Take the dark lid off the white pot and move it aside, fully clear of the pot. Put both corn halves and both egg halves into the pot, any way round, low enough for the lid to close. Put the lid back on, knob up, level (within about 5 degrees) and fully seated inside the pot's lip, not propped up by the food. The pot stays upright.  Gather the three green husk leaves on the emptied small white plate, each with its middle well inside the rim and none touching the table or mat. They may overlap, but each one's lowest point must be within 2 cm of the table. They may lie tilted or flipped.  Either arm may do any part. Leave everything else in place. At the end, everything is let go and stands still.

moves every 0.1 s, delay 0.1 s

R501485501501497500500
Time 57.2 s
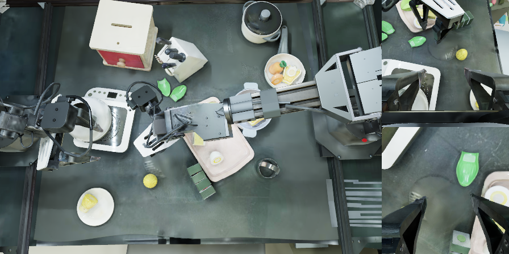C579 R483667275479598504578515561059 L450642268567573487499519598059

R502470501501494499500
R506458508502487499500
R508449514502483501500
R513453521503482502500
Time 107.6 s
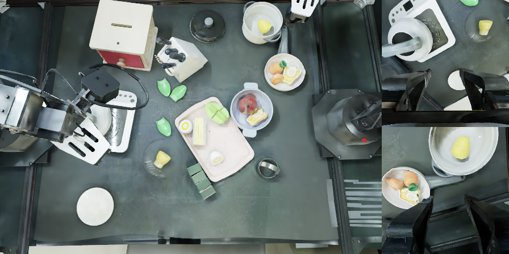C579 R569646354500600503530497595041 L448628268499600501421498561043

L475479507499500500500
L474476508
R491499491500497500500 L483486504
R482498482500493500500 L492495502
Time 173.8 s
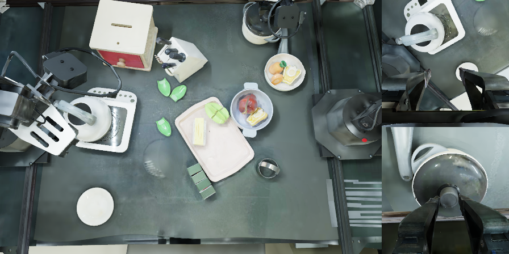C579 R557660366498600502400498496024 L439620270499600500421499561043

R502510500
R502510499
R502510498
R502510498
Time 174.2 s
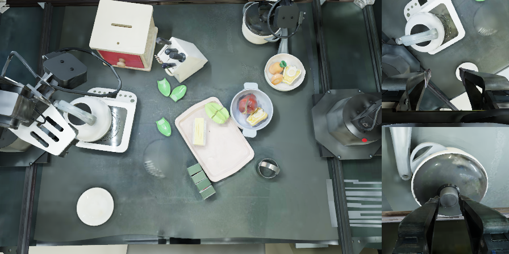C579 R556660366497600503400498496024 L439620270499600500421499561043

R503510498
R503510498
R503509498
R503510498
R503510498
R503509498
R503510498
R503509498
R503509498
R503510498498500499514 L510505503499505499500
R503510498498500499514 L520510506499511499500
R502494499498501499510 L526514507500515500506
R501477500 L527515507500517500506
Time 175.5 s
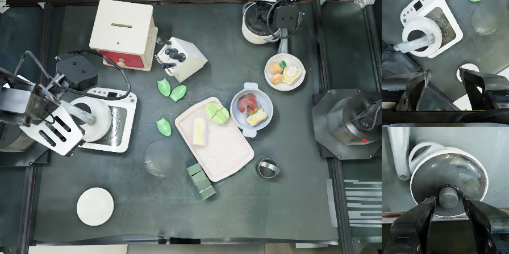C579 R556661366497600503400497496036 L442622272499600500426499568044

R500475503499502499500 L521511505500513499500
R499468503500506500500 L519509505500511499500
R499463501500511500500 L519510505500512499500
R500457501501512500500 L520511505500514499500
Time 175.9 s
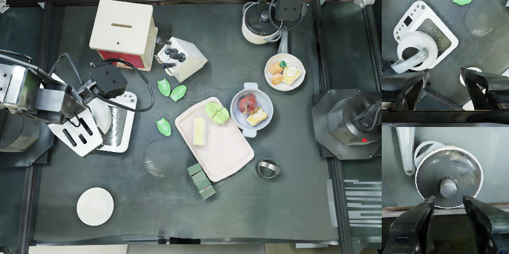C579 R556652366499600501400499501036 L449627274498600500439499580048

R497456498501514500500 L522514506500515499506
R494457495501517500500 L524516507499517499506
R493468495501512500500 L520511505499513499500
R487478490501512500500 L520512505500513499500
